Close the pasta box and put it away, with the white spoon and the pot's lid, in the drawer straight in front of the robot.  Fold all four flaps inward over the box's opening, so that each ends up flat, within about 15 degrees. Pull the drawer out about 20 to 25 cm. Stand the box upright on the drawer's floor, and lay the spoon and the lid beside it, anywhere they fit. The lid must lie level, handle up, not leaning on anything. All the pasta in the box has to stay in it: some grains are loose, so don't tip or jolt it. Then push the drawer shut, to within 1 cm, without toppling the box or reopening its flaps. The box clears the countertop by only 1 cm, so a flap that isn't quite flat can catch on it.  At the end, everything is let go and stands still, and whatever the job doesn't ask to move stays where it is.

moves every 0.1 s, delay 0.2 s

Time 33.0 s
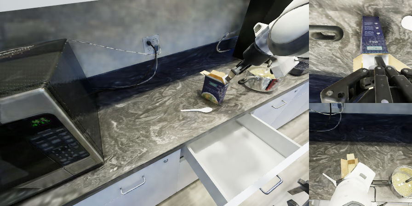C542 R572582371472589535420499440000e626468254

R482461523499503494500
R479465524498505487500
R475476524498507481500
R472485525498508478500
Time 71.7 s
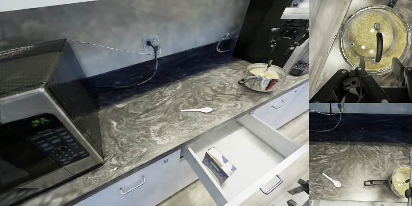C542 R643569403499600500421499562047e630486285

R495509500
R490517501500501499500
R490528501
R492535499
R496532498
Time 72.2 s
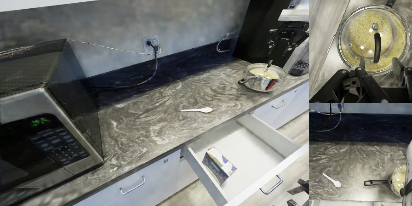C542 R641571404500600501422499562047e629486285

R497527497
R497515497
R497506497
R496501497500500502460
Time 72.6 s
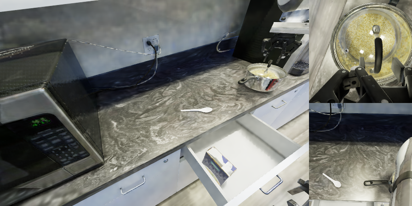C542 R641580404502600500422501563047e628488287

R496499497500500502460
R496499497500500502460
R496499497500500502465
R496499497500500502475
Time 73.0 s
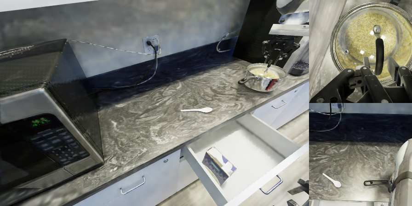C542 R641581404502600500422501563025e627489287

R496499497500500502485
R496499497500500502486
R496499497500500502486
R496499497500500502486
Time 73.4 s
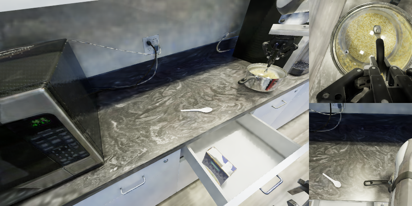C542 R641581404502600500422501563013e627489287

R497499497
R497499497
R498499498
R499499498
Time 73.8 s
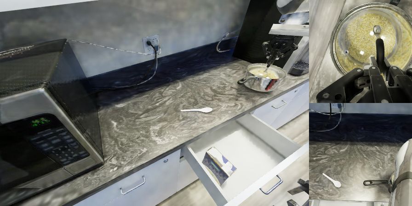C542 R640581404500600501422500563013e627488287

R500494499
R501489499
R501477499
R502465499
R502454499
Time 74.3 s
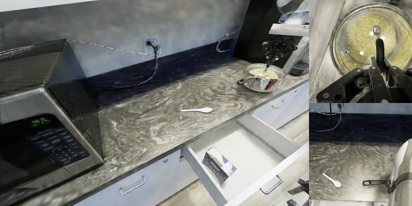C542 R639581404500600501422499563013e628487286

R503448500
R505451501
R508458502499501497490
R511472502499501496490
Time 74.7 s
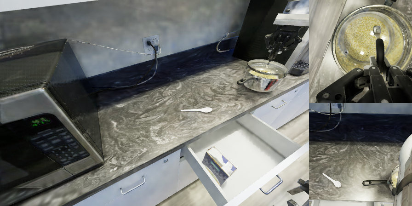C542 R637571403497600501422497563013e629486284

R512483503499501496490
R513490503499500495490
R513493502498500495490
R512493502498500495490
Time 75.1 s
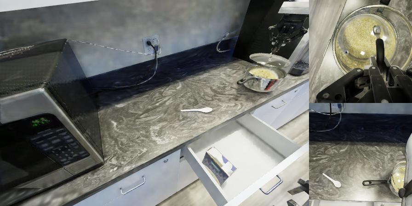C542 R637564403496600502422496563013e629484283

R512493503499500495490
R512492504499500495490
R513492504499500495490
R513492504499500495490
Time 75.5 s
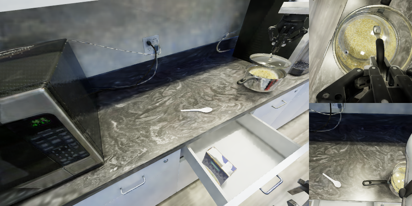C542 R637564403496600501422496563013e629484283

R513492504499500495490
R512492504499500495490
R512492504499500495490
R511493504499500495490
R511495504499500495490
R510496504499501495490
R510496504499501496490
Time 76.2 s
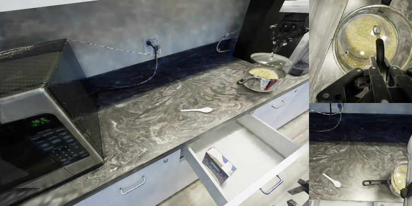C542 R637563403496600501422497563013e630484283

R510496504499501496490
R510496504499500496490
R509496505500500496490
R509496505500500496490
R509497505500500496490
R509497505500500496490
R509497505500500496490
R509497505500500496490
R509497505500500496490
R508497505500500496490
R506498504499500497490
R503499502
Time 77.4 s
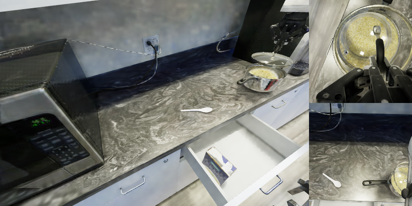C542 R639563403498600501422498563013e630484283

R502500501
R502500501
R502500501
hold
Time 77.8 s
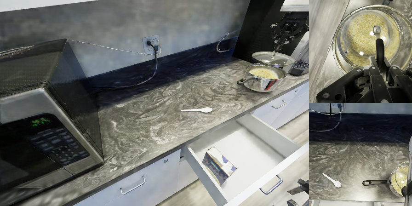C542 R639562403499600501422499562013e630485284

hold
R497500490500497499490
R492500480500492499490
R485500467500487499490
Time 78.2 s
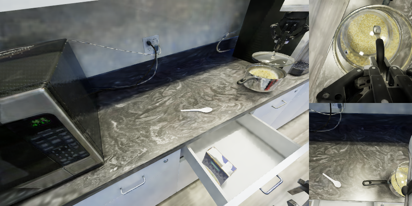C542 R639562404499600500422499562013e629485284

R478499455500482500490
R477497453501482501490
R475496448501481502490
R475497445502480503490
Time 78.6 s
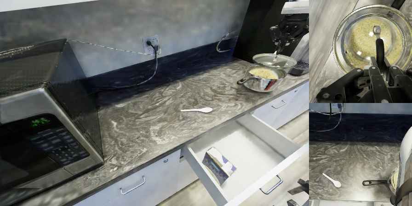C542 R636563397503600499415503553013e629481278

R476498445502480503490
R475499443502479503490
R474499442502478503490
R475499444502479503490
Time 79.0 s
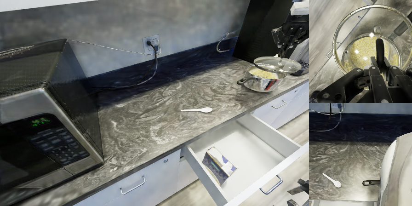C542 R631562385502600498407503538013e631474268

R475499444502479503490
R475499444502478503490
R476500446502479503490
R476500446503479503490
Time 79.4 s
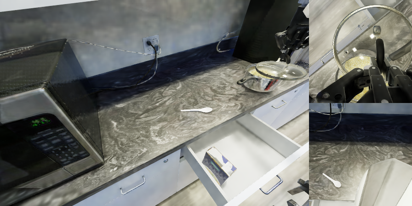C542 R625562372502600498402503520013e634468256

R475500446503478503490
R476500448503479503490
R476504447503479503490
R476507447503479502490
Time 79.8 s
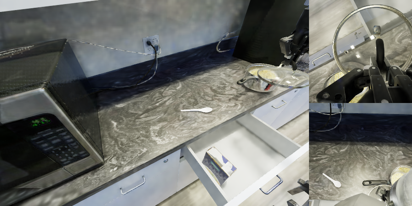C542 R619562359502600497400502501013e639465246

R477509448503479502490
R478516450503480503490
R478521452503480503490
R480526453503480503490
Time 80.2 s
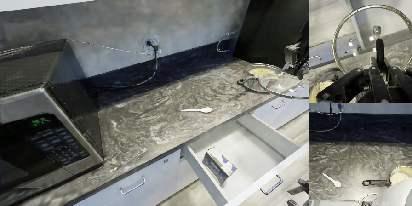C542 R613564346502600498401502483013e643464237

R485520464503485503490
R487525470503487503490
R488530474503488503490
R487538474503488502490
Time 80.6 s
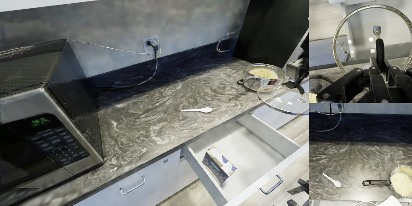C542 R609571336502600498405501470013e646464232

R489530478502491502490
R491533482502492502490
R492537488502494502490
R493544490502494502490
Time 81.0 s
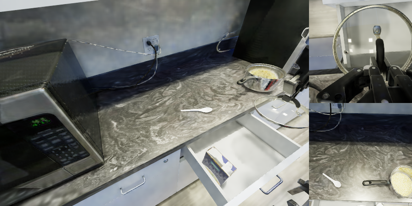C542 R607581331501600498407500463013e646464232

R494537492502495501490
R495540494501496501490
R495542496501497502490
R496547497501497502490
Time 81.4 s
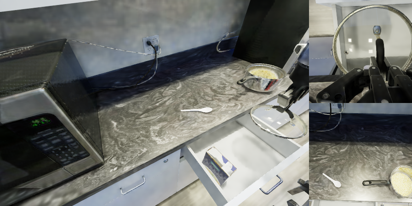C542 R606592329502600499408501461013e643464236

R496537497501497502490
R496539496500498503490
R494541497500499503490
R494546497501499503490
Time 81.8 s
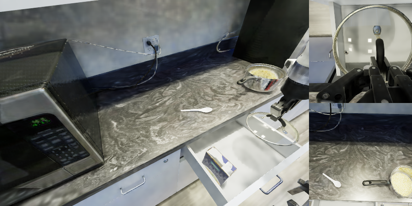C542 R606604329503600500409502459013e638465243

R496537496501499503490
R497540496
R497542497
R497546497
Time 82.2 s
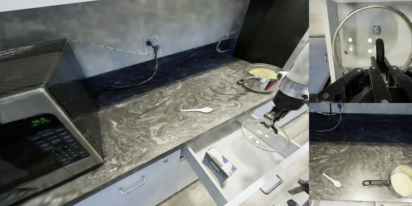C542 R606614329502600500409502459013e632467251

R498537497
R498539497
R498538499
R499534501
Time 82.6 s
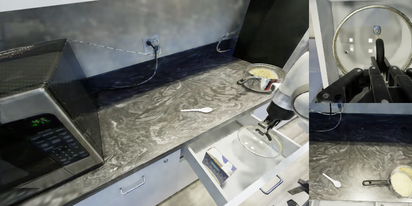C542 R605626328501600499409500459013e625471260

R501532501
R503528502
R503520502
R503516502
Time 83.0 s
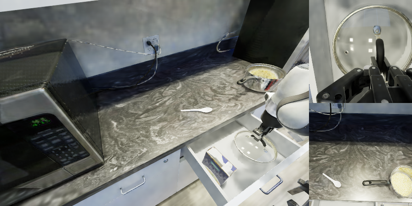C542 R604636328501600499409500459013e619476268

R502513501
R502511500
R502510500
R503510500
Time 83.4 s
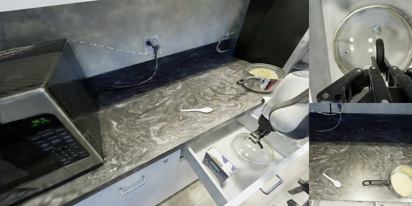C542 R604641328501600499409500459013e617480273

R503509500
R503509499
R503507499
R503504499
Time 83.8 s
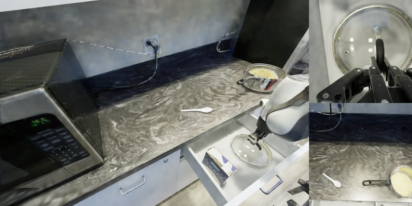C542 R604645328500600499409500459013e616482276

R503502498
R504502497
R504502497
R504502497
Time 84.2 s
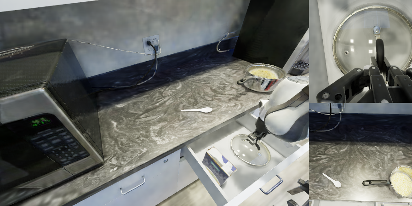C542 R604646329500600500409500459013e616483277

R504502497
R504502497
R504502497
R504502496
R504502496
R504502496
R504502496
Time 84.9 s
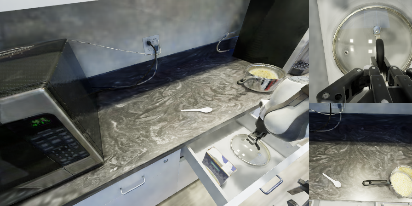C542 R604646329499600500409499459013e616483277

R504502496
R504502496500500499526
R504502496500500499526
R504502496500500499526
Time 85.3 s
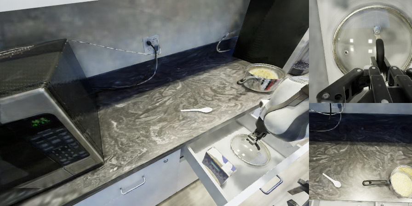C542 R604646329499600501409499459013e616483277

R503501496500500499517
R503499497500500500507
R502498498
R502498498
